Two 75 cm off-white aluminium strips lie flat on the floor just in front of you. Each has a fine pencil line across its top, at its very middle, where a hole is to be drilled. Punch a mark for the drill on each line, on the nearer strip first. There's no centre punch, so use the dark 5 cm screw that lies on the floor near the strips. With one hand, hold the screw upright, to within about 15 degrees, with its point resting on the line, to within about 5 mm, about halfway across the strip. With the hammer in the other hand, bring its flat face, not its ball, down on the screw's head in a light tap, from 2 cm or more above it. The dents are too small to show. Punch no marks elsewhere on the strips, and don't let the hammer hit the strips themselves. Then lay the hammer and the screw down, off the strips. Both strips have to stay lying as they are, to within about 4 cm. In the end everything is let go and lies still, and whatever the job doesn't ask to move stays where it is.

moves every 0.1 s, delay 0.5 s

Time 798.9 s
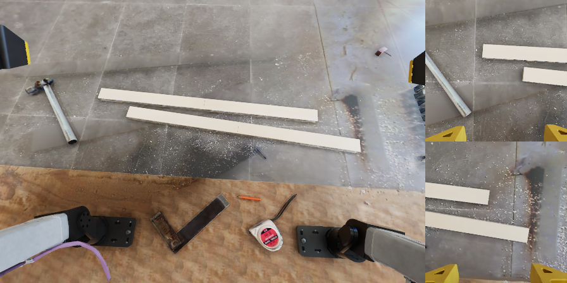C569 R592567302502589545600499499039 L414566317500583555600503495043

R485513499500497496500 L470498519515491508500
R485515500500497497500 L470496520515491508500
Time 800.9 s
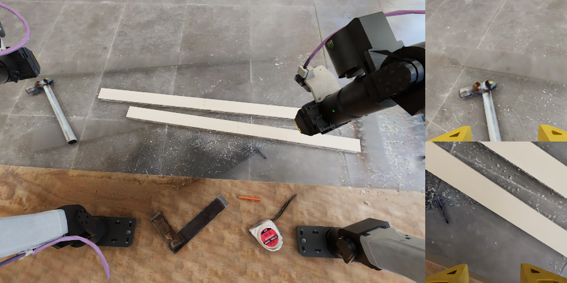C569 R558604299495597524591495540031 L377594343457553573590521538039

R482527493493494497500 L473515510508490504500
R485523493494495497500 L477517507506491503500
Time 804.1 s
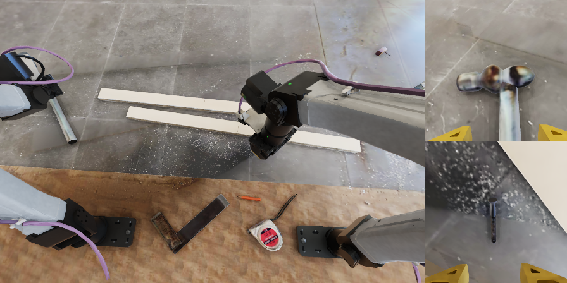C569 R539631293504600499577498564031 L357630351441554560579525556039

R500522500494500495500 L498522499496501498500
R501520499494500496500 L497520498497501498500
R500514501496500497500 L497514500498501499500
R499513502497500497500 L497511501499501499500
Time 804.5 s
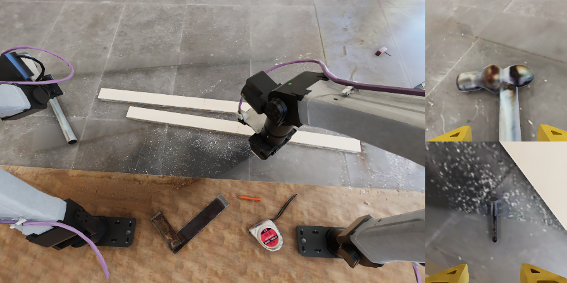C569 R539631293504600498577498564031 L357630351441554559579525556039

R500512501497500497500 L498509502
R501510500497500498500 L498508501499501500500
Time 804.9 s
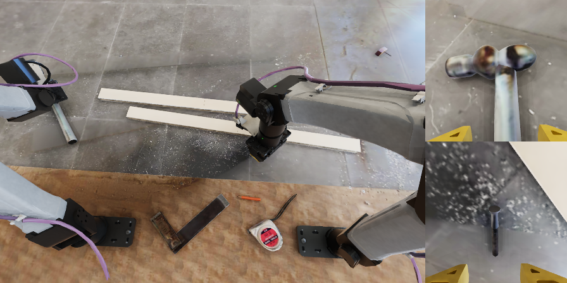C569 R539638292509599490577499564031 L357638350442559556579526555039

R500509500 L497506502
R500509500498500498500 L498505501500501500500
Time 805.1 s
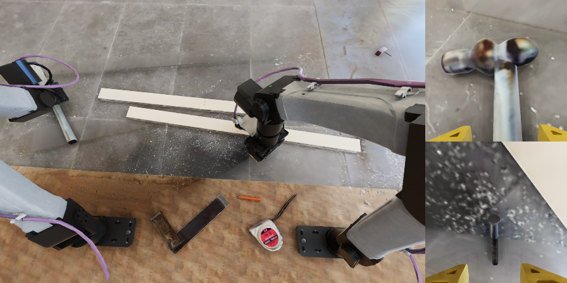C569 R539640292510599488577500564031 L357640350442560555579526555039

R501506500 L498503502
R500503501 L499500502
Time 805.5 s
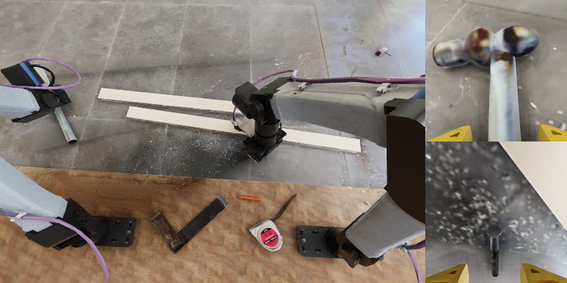C569 R539643292512598486577500564031 L356643349442562554579526555039

hold
hold
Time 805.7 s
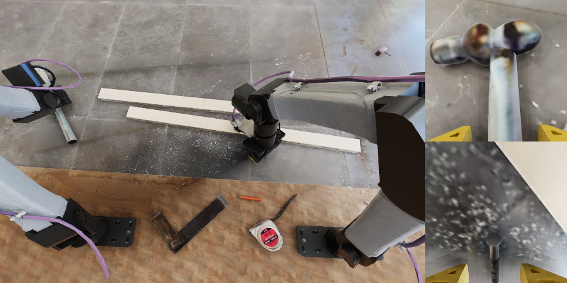C569 R539644292513598484577500564031 L356644349442562553579526555039

R501501500500500499469 L500500501500501500462
R501501500500500500469 L500500501500501500462
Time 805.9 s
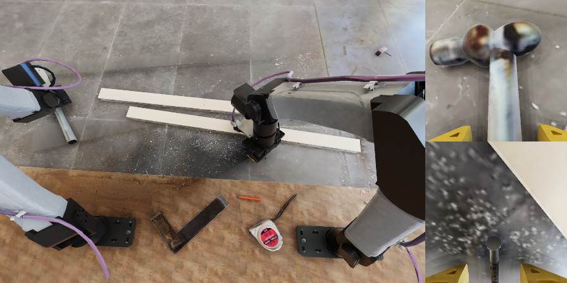C569 R539644293513598484577500564031 L356644350442562553579526555039

R500501500500500500489 L500499501500501500481
R501501500500500500495 L500499501500501500480
R501501499500500500495 L501499501500501500480
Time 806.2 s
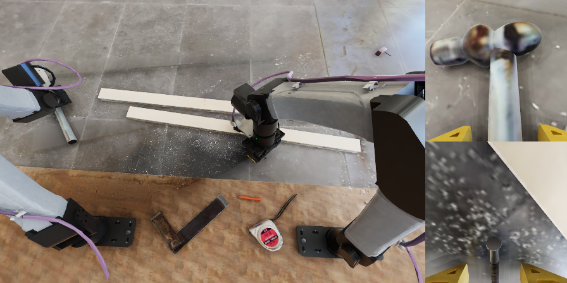C569 R539644293513598484577500564031 L356644350442562553579526555039

R501501500500500500495
R500501500
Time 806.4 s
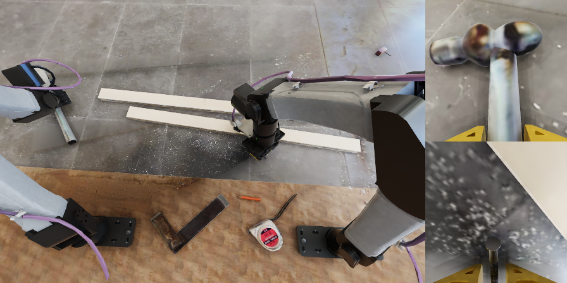C569 R539644293513598484577500564009 L356644349442562553579526555021

hold
hold
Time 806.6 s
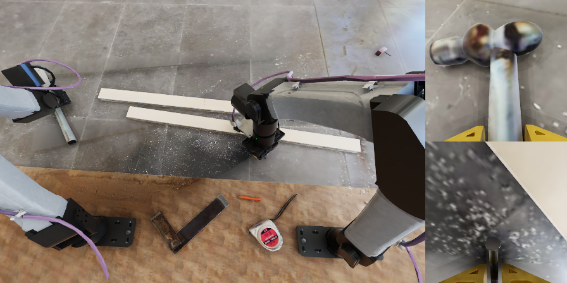C569 R539644293513598484577500564006 L356644349442562553579527555021

hold
R500489500504500502495 L497489507503500501490
R500478500507500505495 L494479512506500503490
R495466504512498510495 L495464515509501503490
R489456510517496516495 L495450517512501503490
R483454516520493520495 L507441512513503499490
R480459517520490522495 L518432508514504495490
R480468516518489521495 L533430502515506489490
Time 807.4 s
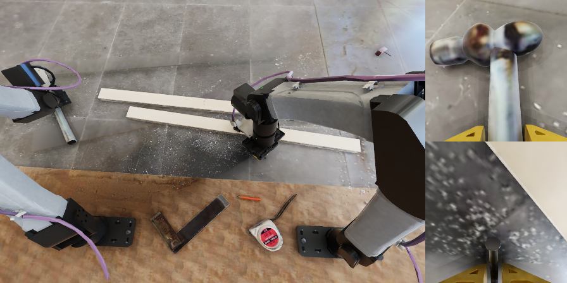C569 R539644292513598484577500564006 L356644350443562553579527555021

R481472517517489520495 L543432497515507485490
R483473519517489520495 L553441490513508481490
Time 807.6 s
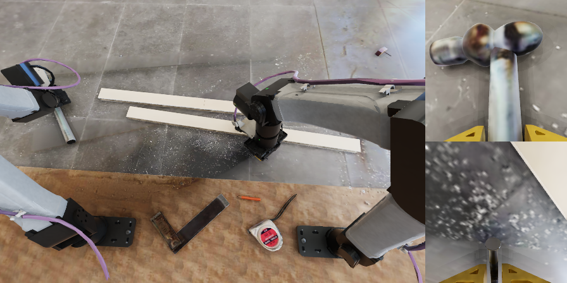C569 R539641292510599488577500564006 L356644350443562554580526554021

R483472520518489521495 L562451487511510479490
R482471521520489522495 L569455484510511477490
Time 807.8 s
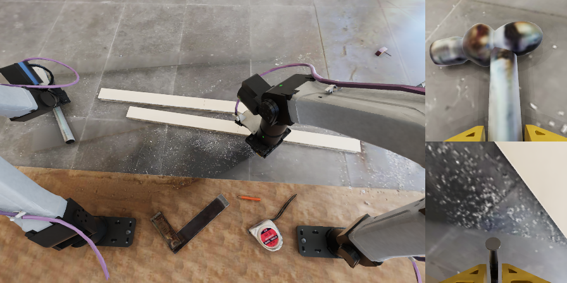C569 R537634294501600498575500566006 L357643350446565554582524552021

R480469522521489523495 L573454483511512477490
R479469522523488524495 L573451484512512477490
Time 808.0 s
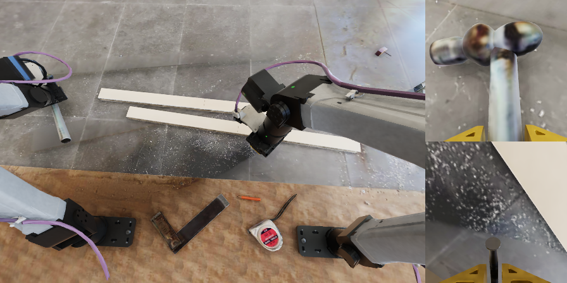C569 R535631295493600505572502569006 L361636348452567557584517551021

R479469523524488524495 L572449485514512477490
R480469522524488524495 L571449486514512476490
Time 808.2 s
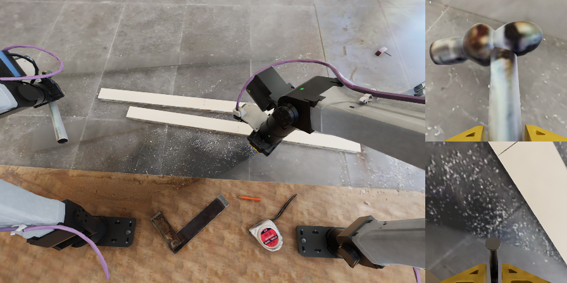C569 R534629296485599509569504572006 L368630346460569560587507549021

R480468523525488525495 L571452485514512476490
R481466522525488525495 L572454485513512476490
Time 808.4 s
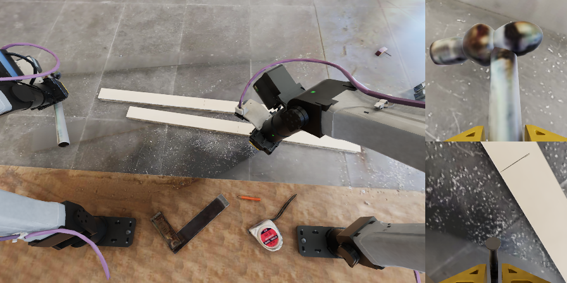C569 R532627298475595516566505575006 L381627341476574563590494543021

R481465521526487525495 L573456484513513475490
R481462520527487525495 L572455485514513475490
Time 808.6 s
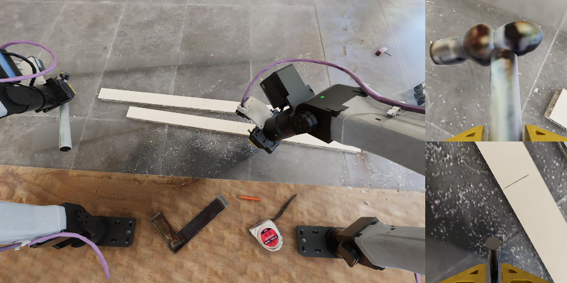C569 R531626299466592521562506578006 L391622337488575566591482538021

R481460519528487525495 L571455486515512475490
R483458519528487524495 L570453487515512475490
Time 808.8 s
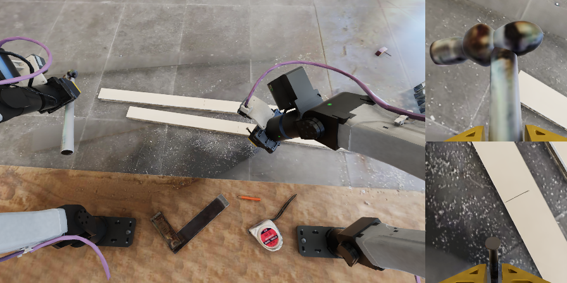C569 R530625300459588524560506580006 L398619335496573568590474534021

R483455519529487524495 L570452488516513474490
R485455518529488524495 L568449490518513474490
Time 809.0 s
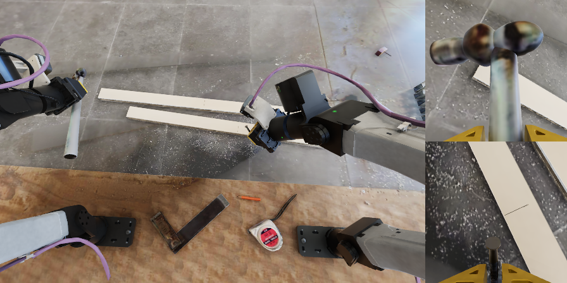C569 R529625302450582528557506582006 L409615332508571570588463528021

R486457515529488523495 L567446491521512474490
R488462513527489521495 L566441493523512473490
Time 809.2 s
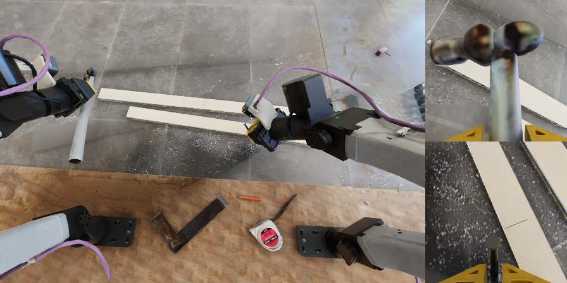C569 R528624303442575531553506585006 L419612329520568571585452523021

R490466512525489519495 L565435494526512473490
R492469510524490517495 L562431493527512472490
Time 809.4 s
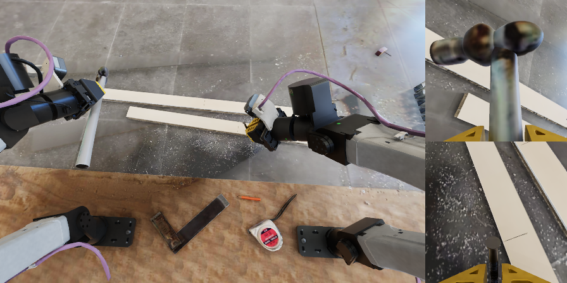C569 R527623304434567534549505587006 L429609326531564571580442518021

R494470509523491516495 L561428491528512472490
R494471507522492515495 L559427487529513471490
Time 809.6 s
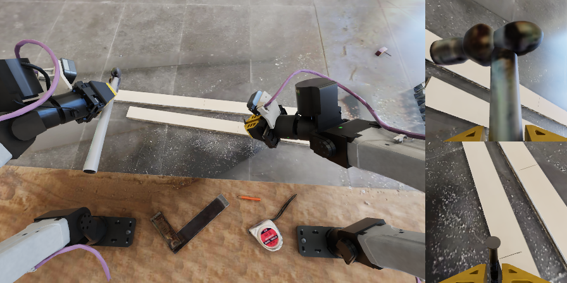C569 R526620306427558537546502589006 L439607323541559569573433513021

R495472506520492515495 L557426484529513471490
R496474505519493515495 L554428481529513470490
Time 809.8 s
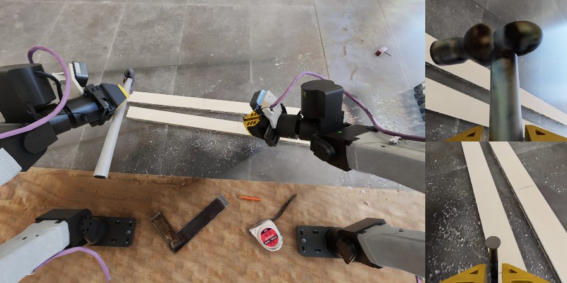C569 R525618307421549538543499590006 L449605321551552569566425508021

R497475504519493515495 L553430479528513470490
R497477503518493514495 L548438479525511471490
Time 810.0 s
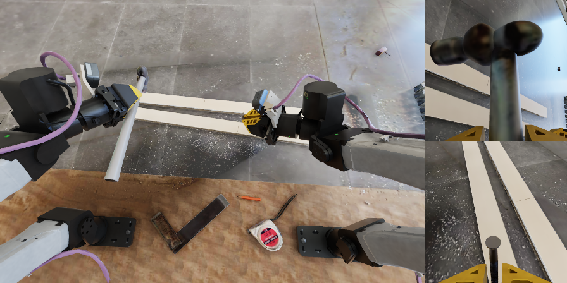C569 R524618309416539538540495592006 L461601318561541567556417500021

R497476502518493514495 L543442478524510471490
R498481503515494512495 L538448479521509472490
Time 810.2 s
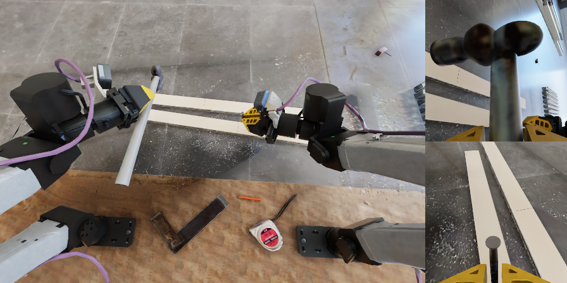C569 R523617310414533538537492592006 L471598315570531564546411493021

R499488502512495510495 L535452480519508473490
R501499502507497507495 L532467482514507480490
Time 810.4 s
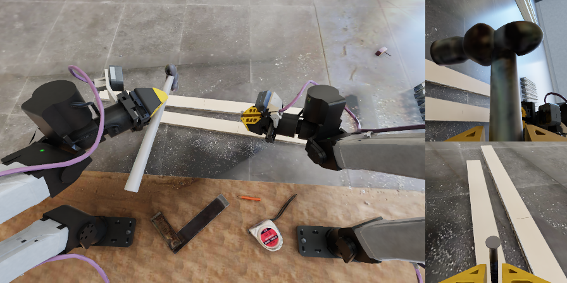C569 R523618310412528537536491593006 L478595312577523560538408486021

R502507503503498504495 L530481484510507485490
R502510504500499502495 L522494489506505492490
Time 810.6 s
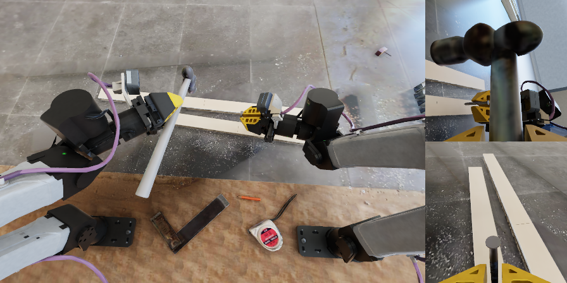C569 R523618311410523536535490593006 L487595308583515554529406481021

R502509505499500500495 L517504494503503498490
R501499506503500501495 L509488498506501495490
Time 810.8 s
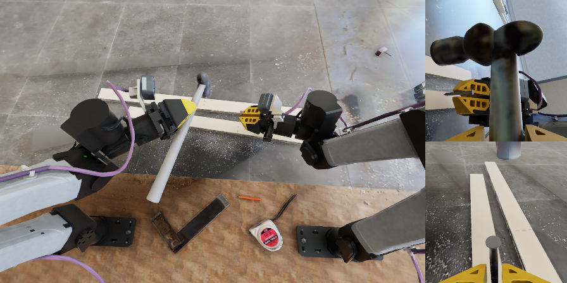C569 R522619311408518535533489594006 L495596305587509548521405479021

R501492507505500502495 L506474501509500492490
R501489506506500502495 L505465502511499490490
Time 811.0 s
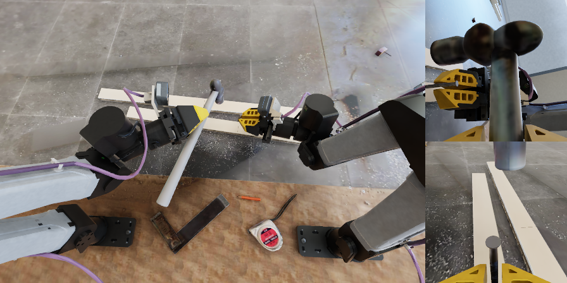C569 R522623311407517534533492594006 L501599302590507543517404479021

R501488507506500502495 L504462502512499490490
R501486507507500502495 L504462503512499490490
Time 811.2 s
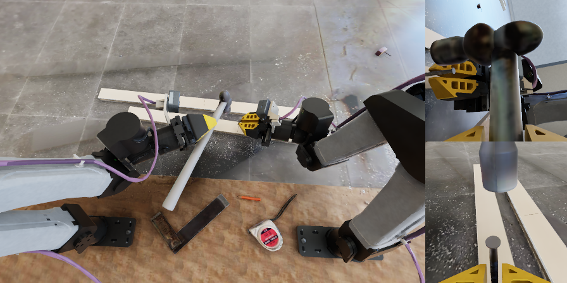C569 R522627311408520533533496594006 L504606300591512539520403483021

R501486507507500502495 L504462503512499490490
R500487506506500502495 L504463502512499490490
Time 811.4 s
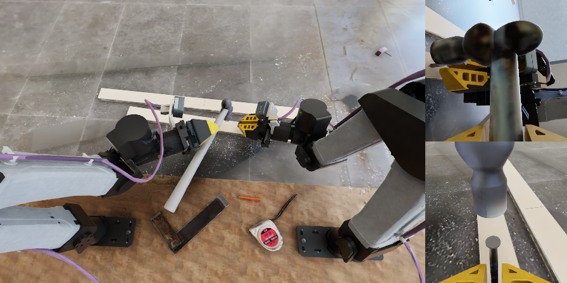C569 R523629311408521532533498595006 L505610299591516537523403487021

R499488504506499502495 L504463502512499490490
R499490502505499501495 L503464503511500490490
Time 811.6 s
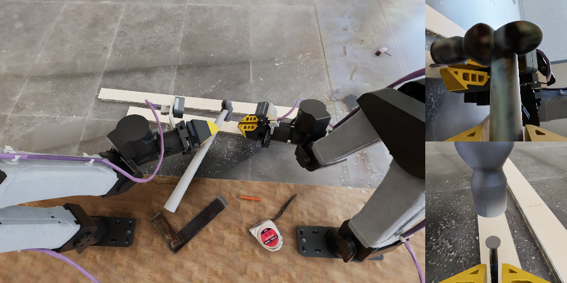C569 R523630311408521532533498595006 L505610299591516537523404487021

R500493501503499501495 L502468503510500491490
R500495500 L501476503508500493490
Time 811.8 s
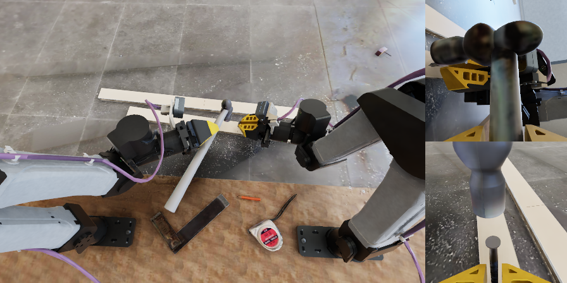C569 R523629311408521533533498594006 L505610299591516537523404487021

R500495500 L500487501504500496490
R499496500 L499497501
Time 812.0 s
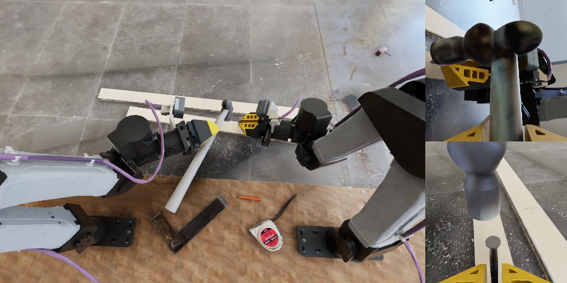C569 R523629312408520533533496594006 L506610299591516538522404486021

R499496500 L499502500
R500497500 L500503500
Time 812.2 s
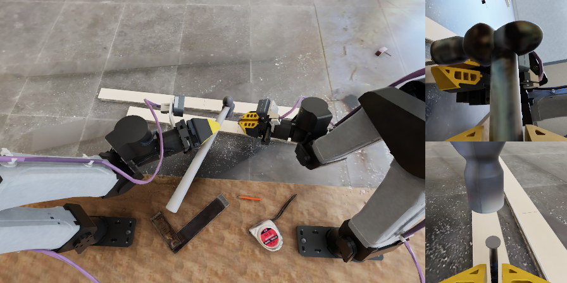C569 R523628312408519533533495594006 L506606299592511538519403482021

R500498500 L500503499
L500503499
